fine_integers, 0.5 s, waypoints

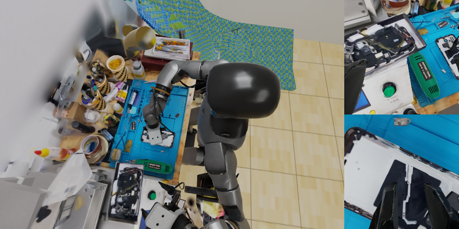R 218 69 22, -17 37 -91, 92 40 -1, 25. L 165 278 258, 74 -31 -59, -37 -93 3, 82. Camera 127 175 776, 5 -29 -96, -98 -18 0
21776,6902,2186,-15230,-23145,-3122,2521,16472,27780,25765,25967,-4780,13108,8180

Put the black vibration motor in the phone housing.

18995,2155,5713,-19295,-20367,-3919,2658,16477,27790,25776,25973,-4785,13117,8180
